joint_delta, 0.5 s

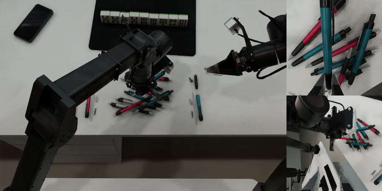R joints -4 109 94 -91 -61 -41, 327 -175 209, -7 88 -47, 42 -40 -81, 30. L joints -42 132 114 -71 -2 8, 342 8 52, 1 0 -100, -76 -65 -1, 9. Camera 0 1 850, 37 0 -93, 0 -100 0

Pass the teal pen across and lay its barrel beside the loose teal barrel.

R541477443609496589501 L499427397590503972491
